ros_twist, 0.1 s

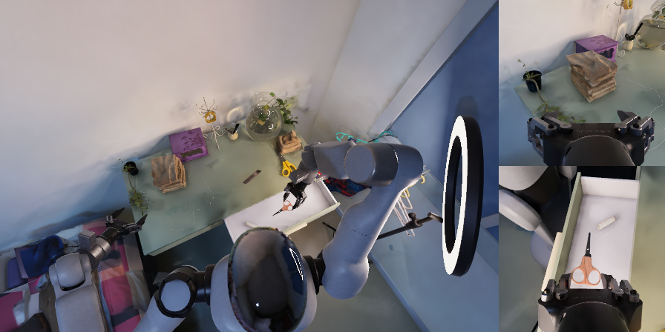R 290 -165 154, -28 26 -92, 85 51 -12, 51. L 302 469 232, 77 -30 -56, -36 -93 1, 102. Camera -16 23 1170, 45 -3 -89, -9 -100 -1

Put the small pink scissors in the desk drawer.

right_twist: {linear: {x: -0.002, y: 0.004, z: 0.001}, angular: {x: 0.00, y: 0.00, z: 0.00}}
right_gripper: {position: 0.010}
left_twist: {linear: {x: 0.000, y: 0.000, z: 0.000}, angular: {x: 0.00, y: 0.00, z: 0.00}}
left_gripper: {position: 0.102}
